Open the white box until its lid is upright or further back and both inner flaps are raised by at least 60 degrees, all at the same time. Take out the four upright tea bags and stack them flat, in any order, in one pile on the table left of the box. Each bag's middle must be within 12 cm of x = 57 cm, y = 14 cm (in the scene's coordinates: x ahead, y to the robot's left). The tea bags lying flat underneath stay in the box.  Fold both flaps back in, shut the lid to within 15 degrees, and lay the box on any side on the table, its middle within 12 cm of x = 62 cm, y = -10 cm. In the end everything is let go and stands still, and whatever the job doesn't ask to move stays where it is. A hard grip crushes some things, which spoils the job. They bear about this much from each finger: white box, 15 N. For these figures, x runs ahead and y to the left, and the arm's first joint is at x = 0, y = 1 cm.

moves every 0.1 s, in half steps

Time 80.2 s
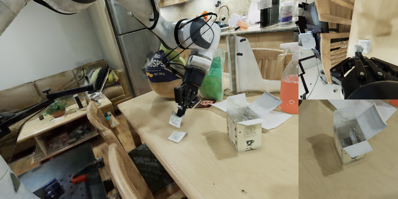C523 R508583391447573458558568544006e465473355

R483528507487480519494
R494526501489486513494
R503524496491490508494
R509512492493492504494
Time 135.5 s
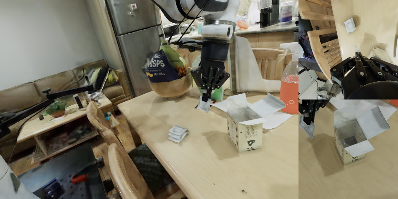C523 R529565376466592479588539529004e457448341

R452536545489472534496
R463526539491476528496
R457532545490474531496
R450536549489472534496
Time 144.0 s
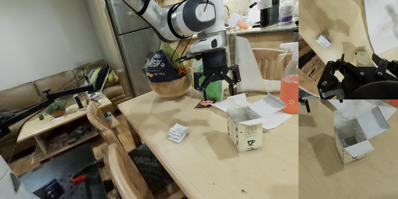C523 R544575389498599484600503503088e455451349

R490490474502504495500
R491490473502504495500
R491490473503502494500
R492490477503502494500
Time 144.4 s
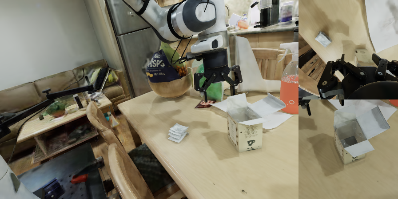C523 R544575386498599483600503501088e455450348

R490490483503502494500
R490490487
R492490491
R492490491
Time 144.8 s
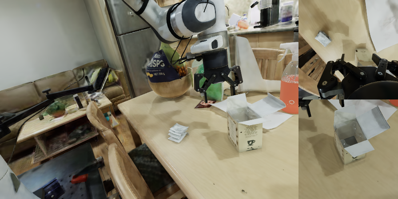C523 R544575385498599484600502501088e454449348

R492490491
R492492491
R492492491
R493492492
R493490492
R493490492
R493490492
R493490492
R493490492
R492492491
R492494491
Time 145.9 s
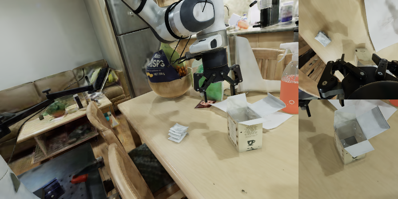C523 R544574385500599485600500501088e453448347

R494498494
R496500497
hold
R503504501
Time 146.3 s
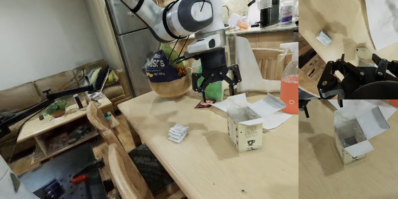C523 R543573384500599486600500501088e452446346

R504504500
R504504500
R504502500
R505502502
R505502502
R505502502
R505502493
R506502485498498501500
R506500478504498500500
R504496475512496500500
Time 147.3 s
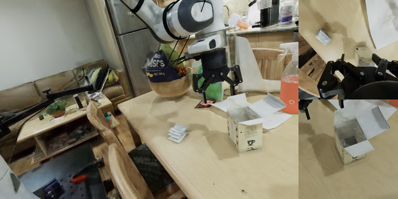C523 R543573382501599486600499500088e452446345

R503492473519496501500
R500488475527496503500
R496490477525498504500
R494494478521498504500
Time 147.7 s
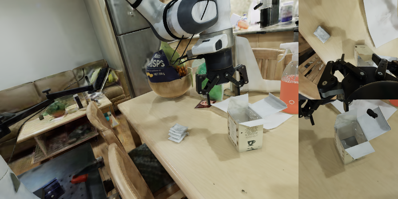C523 R544572376501600494600499500088e452443341

R493500479515498503500
R493508483511496503500
R494516485509496504500
R497522486509496504500
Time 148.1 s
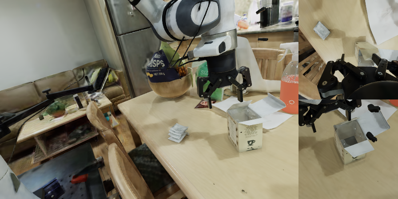C523 R544573372501600496600499501088e452441338

R499526489508498502500
R501528493506498503500
R503530496506498503500
R504532500506498503500
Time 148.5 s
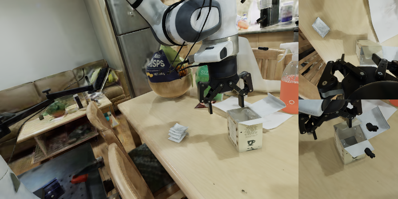C523 R543575368501600497600499501088e452441337

R507536501506498503500
R509540500506498503500
R509540500506498503500
R512538500506498503500
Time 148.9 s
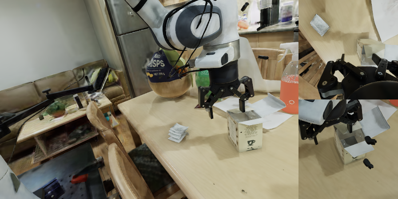C523 R542579366501600497600499501088e453442337

R514530504506498503500
R515524506506498503500
R515512506508498502500
R513502507510498501500
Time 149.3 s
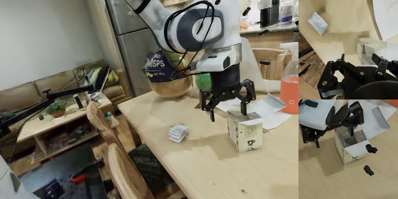C523 R543580365501600497600499500088e454442336

R511484503513498502500
R505468497518498504500
R504464470529496502500
R501464444539496503500
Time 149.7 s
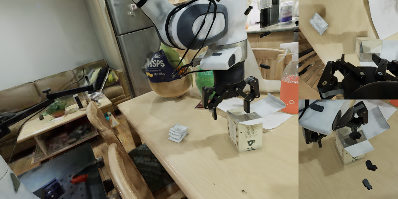C523 R544577362501600505600499501088e454440333

R500474447533498502500
R499482436535498501500
R498486439538496502500
R497490446538496502500
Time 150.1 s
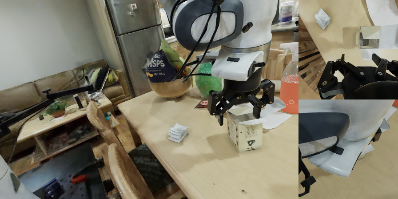C523 R544574350500598521600500500088e454437322

R503504443544496501500
R502512451547496501500
R500514468540496502500
R504526495531496503500
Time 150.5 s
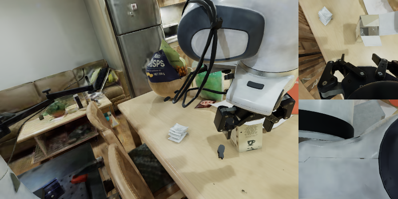C523 R543576339500593537600500500088e455437314

R507534521526496501500
R510540538522496502500
R513534539517496502500
R519528533514496501500
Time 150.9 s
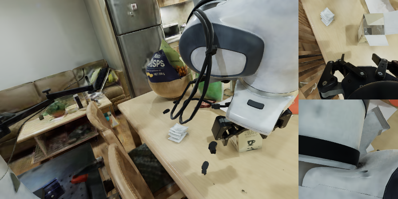C523 R540580341499591542600501501088e458439312

R527522531512498498500
R530520529512500498500
R532520528511500499500
R532522528510500497500
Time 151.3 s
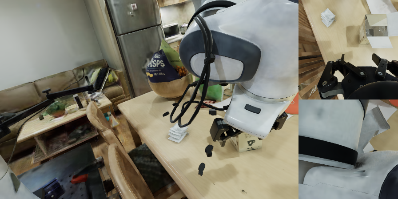C523 R540582343498590543600502502088e459440312

R534524527510500497500
R533522525510500497500
R533518523508500498500
R534512520508500498500
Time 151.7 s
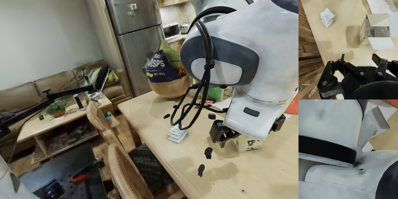C523 R540584344498590543600502502088e460441312

R533510518508500498500
R530508517508500498500
R530508517508500498500
R530508517508500498500
R529508518508500498500
R529510518508500498500
R529510518508500498500
R529510518508500498500
R529510518508500498500
R529508518508500498500
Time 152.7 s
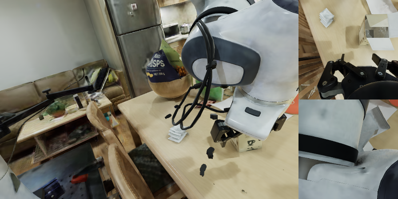C523 R541584345498590544600501502088e461442312

R527508515508500498500
R521506509506500499500
R515504506
R512500505
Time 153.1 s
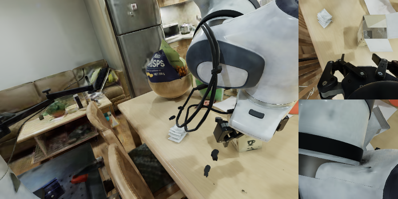C523 R543585345498589545600501502088e462443312

R510498506
R509498504
R509498504
R506498503
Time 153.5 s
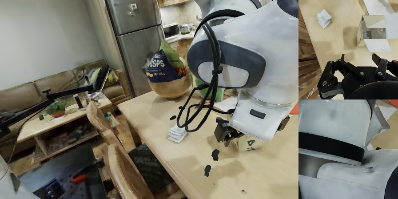C523 R543585345499589545600500502088e462443312

R506500503
R505500504
R505500504
R505500504
R505498504
R504498511503502501500
R504496519503504501500
R501492522
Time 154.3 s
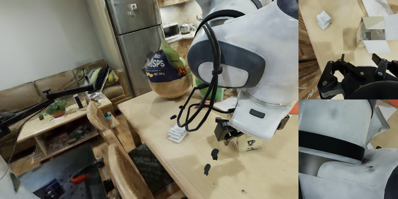C523 R544585347499589546600500501088e462444312

R503486521502506499500
R503480517500506500500
R501474511496504500500
R501466506488504500500
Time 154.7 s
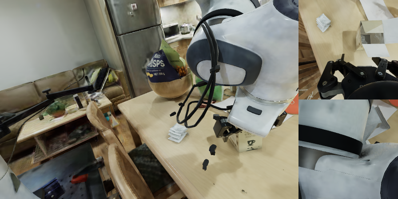C523 R544584349500588547600500500088e462443313

R500462504479504500500
R496460500470502501500
R492460498466502501500
R489462497463502500500
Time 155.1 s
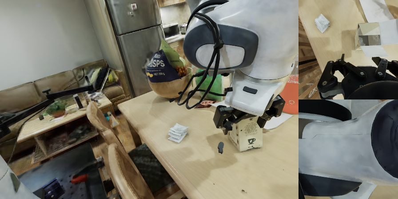C523 R546580351500593538600500500088e459441317

R488462495462502501500
R485464494462504501500
R486466496461504499500
R487472493470504501500
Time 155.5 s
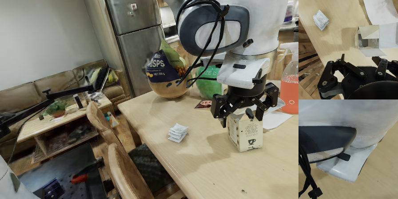C523 R546576353500598521600500500088e456439323

R488478491481502499500
R487484485488502500500
R488486479491502500500
R488488479494502501500
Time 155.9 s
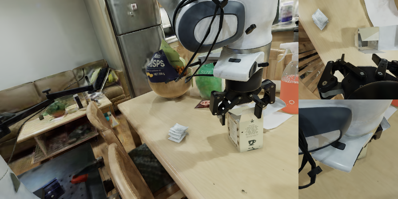C523 R546576353500598518600500500088e455439325

R488488484494502501500
R486488487494502501500
R486488487494502501500
R486488487494502501500
R486488487494502501500
R486488487494502501500
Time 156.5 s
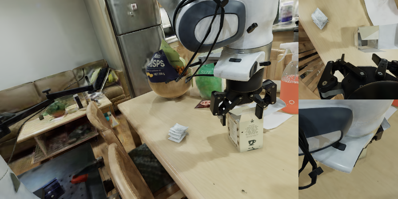C523 R546575352500599517600500499088e455438325

R485488490
R487488493
R489492497
R494496497
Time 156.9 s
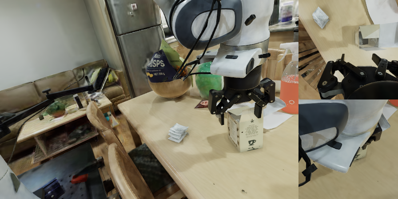C523 R544574352501599515600499499088e453437325

R496500497
hold
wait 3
R501496506487496501500
R502490512475494500500
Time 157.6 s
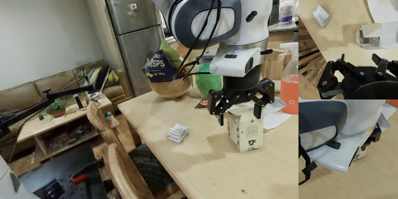C523 R544574351500599511600500500088e452437326

R505488525473494501500
R507488537479494500500
R512496537488496500500
R513504532493498499500
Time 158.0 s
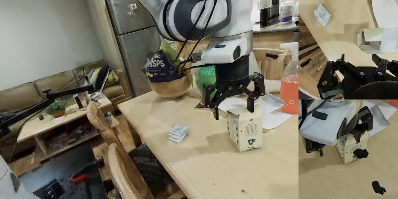C523 R542572356500600501600500503088e451437330

R516516528
R516524528
R517534527
R517540527
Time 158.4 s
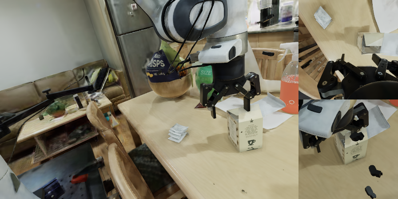C523 R542573359500600500600500503088e451438332

R519540526
R522540527
R523540528
R524540530
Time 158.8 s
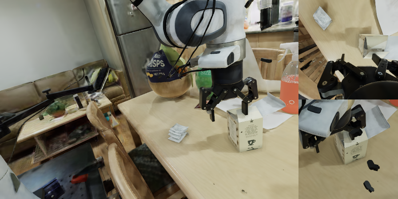C523 R541577360498600499600502503088e453440334

R524540530
R527538531
R528532530
R529526527504500495500
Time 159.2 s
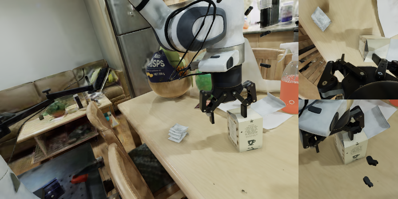C523 R541580362498600498600502503088e454442335

R529516527504500495500
R529508527504502495500
R531486526505502497500
R533466525
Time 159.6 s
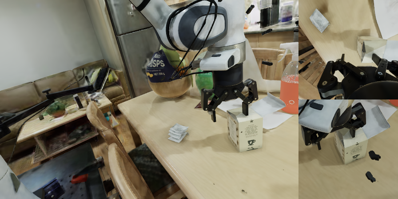C523 R543579363499600498600501503088e454442336

R545444523504500507500
R552428519503500517500
R572428514502500524500
R589438512504500528500
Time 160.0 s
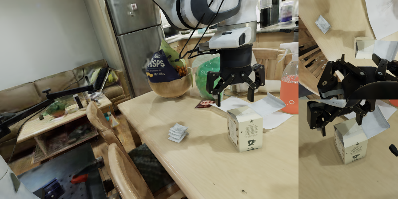C523 R548567365492600498600509502088e456443335

R596460512504498528500
R608496517506498522500
R615524525507496517500
R614540532508496514500
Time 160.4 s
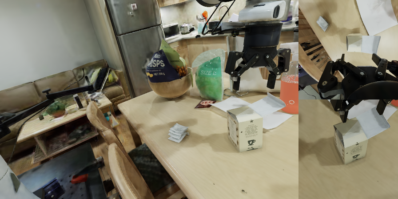C523 R561560362482598495598518500088e464452335

R598560535510496513500
R580574535512496514500
R551582533512496514500
R528580530513496511500
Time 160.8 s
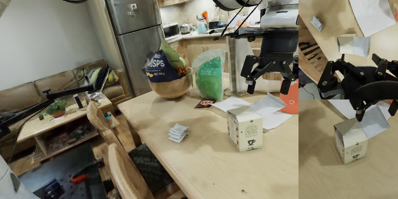C523 R569567363476597494597524499088e474468336

R514572529514496508500
R507550528516496507500
R503538526515496506500
R502532524515496506500
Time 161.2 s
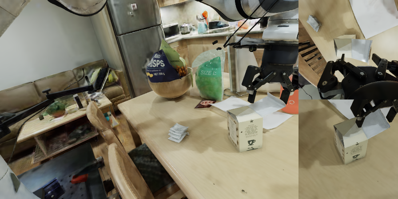C523 R569574364474596493597526500088e476474337

R499532523515496506500
R499534523515498506500
R499536523516498507500
R499538523516498507500
